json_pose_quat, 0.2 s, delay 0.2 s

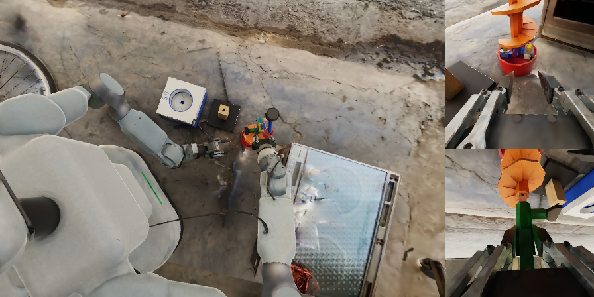R 543 -58 265, 35 61 -71, -87 49 0, 26. L 424 -29 91, 82 -31 -47, -35 -94 2, 41. Camera 319 -126 1253, 6 9 -99, 83 -56 0
{"right": {"position": [0.543, -0.058, 0.265], "rotation": [0.330, -0.464, 0.799, 0.192], "gripper": 0.026}, "left": {"position": [0.424, -0.029, 0.091], "rotation": [0.100, 0.846, -0.145, 0.503], "gripper": 0.041}}

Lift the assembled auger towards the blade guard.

{"right": {"position": [0.536, -0.060, 0.260], "rotation": [0.333, -0.433, 0.818, 0.177], "gripper": 0.000}, "left": {"rotation": [0.099, 0.846, -0.145, 0.503]}}
